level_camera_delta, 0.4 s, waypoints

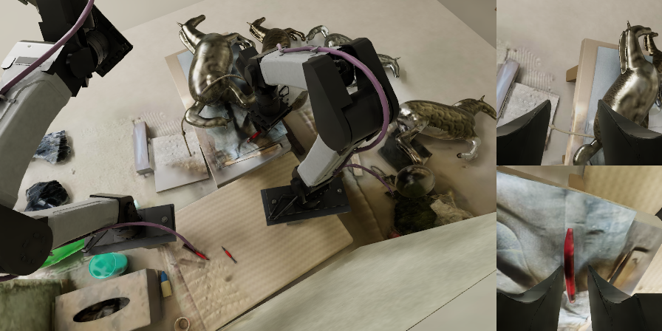R 44 685 392, 17 98 9, 65 -5 -76, 24. L -296 465 470, -23 54 81, 78 -39 48, 47. Camera 946, 0 93 38, 100 0 0

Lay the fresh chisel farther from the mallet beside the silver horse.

R498478499500499502502 L500499500500500500501
